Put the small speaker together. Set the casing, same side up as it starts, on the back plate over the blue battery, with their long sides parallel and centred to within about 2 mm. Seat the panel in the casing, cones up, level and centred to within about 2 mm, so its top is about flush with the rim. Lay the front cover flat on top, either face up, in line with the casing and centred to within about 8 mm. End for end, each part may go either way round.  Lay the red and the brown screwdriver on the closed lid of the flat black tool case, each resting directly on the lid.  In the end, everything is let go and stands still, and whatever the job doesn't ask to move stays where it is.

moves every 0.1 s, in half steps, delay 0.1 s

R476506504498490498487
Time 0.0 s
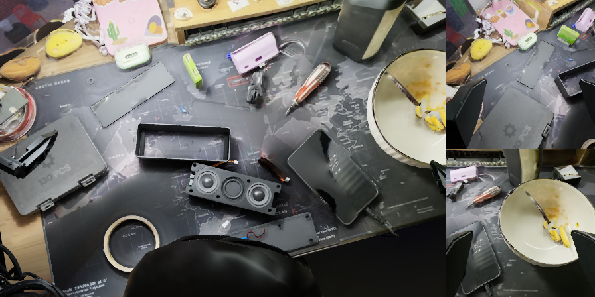C579 R576631269475559577596503528082e572629208 L438636284543555571588492453082e428635225

R454514506498482496487
R431518510498472494492
R423520513498470494500
R419520513497468492500
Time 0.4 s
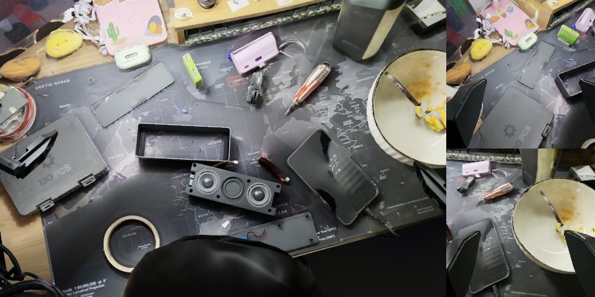C579 R569633270469561573593503538070e571630209 L438636284543555571588492453082e428635225

R419522511497468492500
R419522511496468494500e504498518
R419522511496466494500e504496522
R416522509496466494500
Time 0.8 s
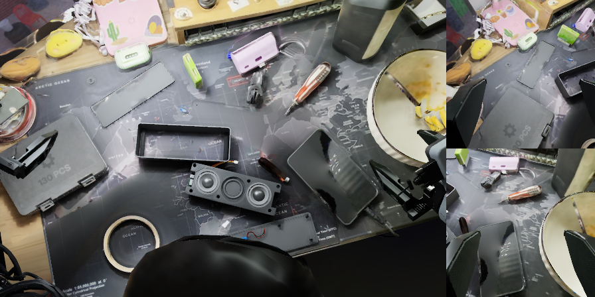C579 R556637273459564565584500554070e571631212 L438636284543555571588492453082e428635225

R417522511498466494500
R418522509497468492500
R418524509495468492500
R418524507496468494500
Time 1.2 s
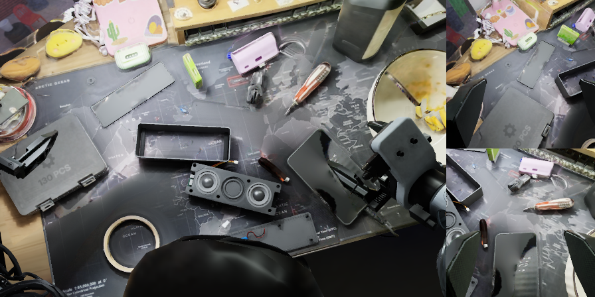C579 R543641276450567555572498569070e570631218 L438636284543555571588492453082e428635225

R420526507496468494500
R422528507496468494500
R422526509495468492500
R423524511495468492500e487488557
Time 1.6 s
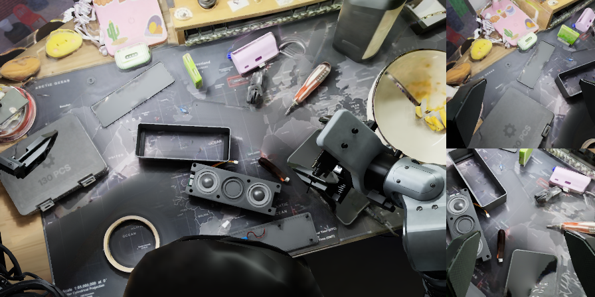C579 R529644278442570542557498582070e568631227 L438636284543555571588492453082e428635225

R423526511495470492500e483486558
R422526507494468495500
R422526507494468495500
R422524509496468494500
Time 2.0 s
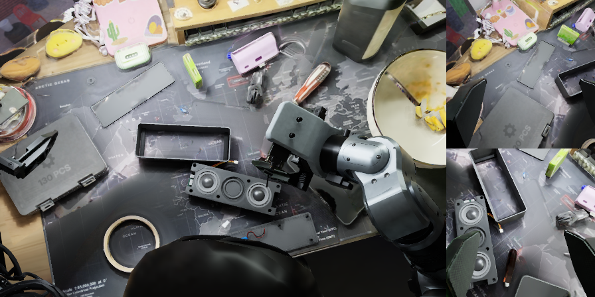C579 R516648281439574529541498591070e565629237 L438636284543555571588492453082e428635225

R423524511498468494500
R425524512499470492500
R427522512499470492500
R453512510500480496500
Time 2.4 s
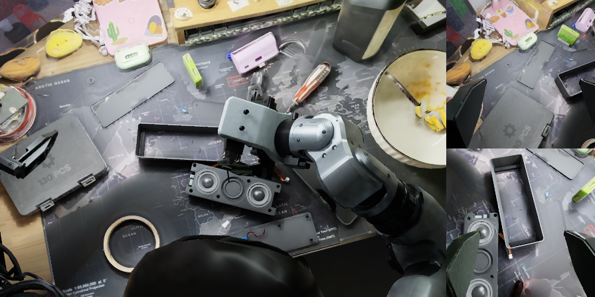C579 R502653282437576515523500597070e558627246 L438636284543555571588492453082e428635225

R461512509500482496500
R461508511502482498500
R455506512504482498500
R469504511504488498500
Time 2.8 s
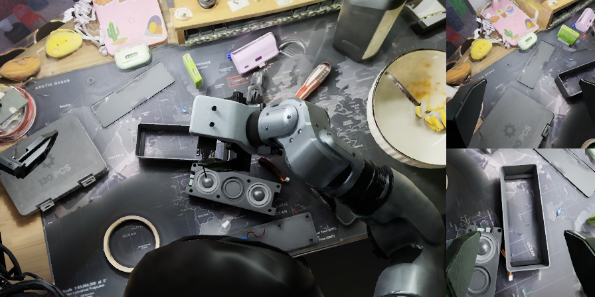C579 R495656284438578506512502599070e552626250 L438636284543555571588492453082e428635225

R479506510504492498500
R483506509504492500500
R483504507504494500500
R485502509504494502500
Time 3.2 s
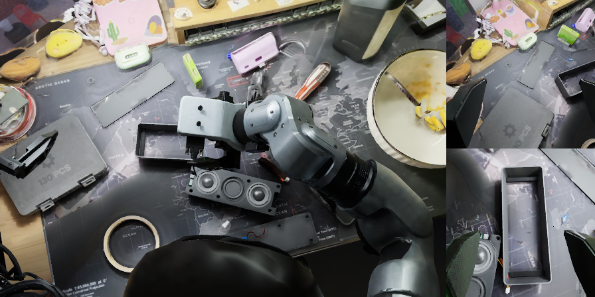C579 R491659284439579503508503600070e549626252 L438636284543555571588492453082e428635225

R485500507506494501500
R485500509506496501500
R485500507504496500500
R487500507
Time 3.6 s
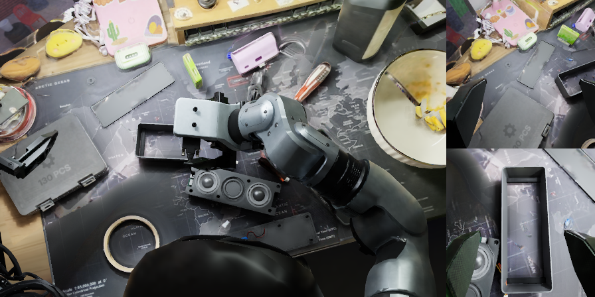C579 R490662284439579501506503600070e548627252 L438636284543555571588492453082e428635225

R491496509504496502500
R491488509506496501500
R493486507506498501500
R493486507506498501500
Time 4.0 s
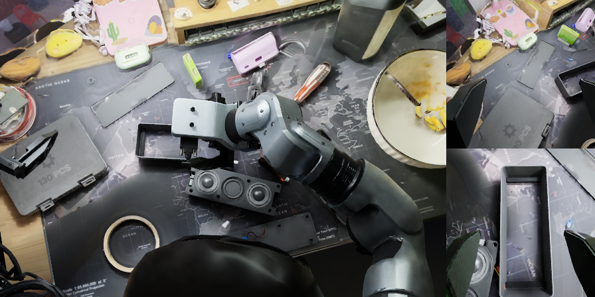C579 R489663285439579501506503600070e547627252 L438636284543555571588492453082e428635225

R493486507506498501500
R493486507506498501500
R492488505
R494490502
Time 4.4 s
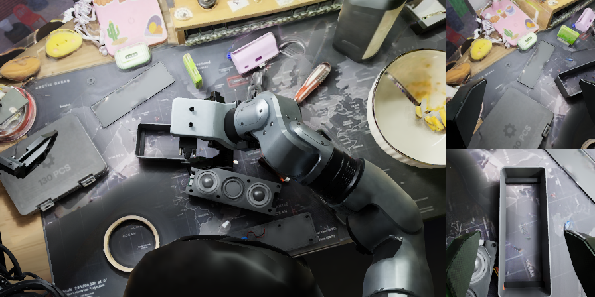C579 R489662285439579501505502600070e546627252 L438636284543555571588492453082e428635225

R496494502
R498496502
R500500502
hold
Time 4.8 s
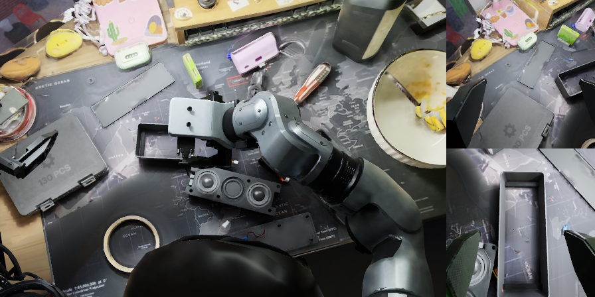C579 R488661285439579502505501600070e546627253 L438636284543555571588492453082e428635225

hold
R494522502
R488544503
R488564503
R492568501
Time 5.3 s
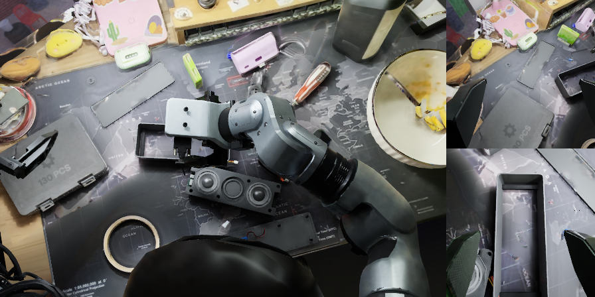C579 R486665286438578503505500600070e545628252 L438636284543555571588492453082e428635225

R496556498
R498546496
R500530496498500498476
R501518494498500498476
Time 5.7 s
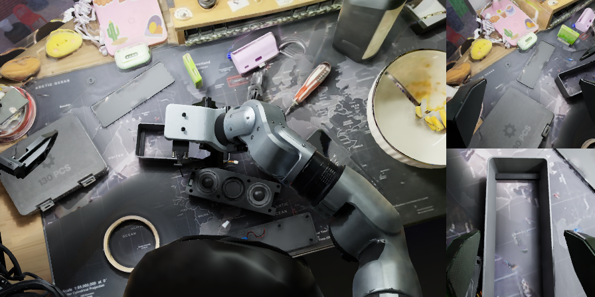C579 R485673286438579503505500600065e542630251 L438636284543555571588492453082e428635225

R503510494498500498486
R503510494498500498487
R503510494498500498487
R503510494496500498487
R503484494
R503460494
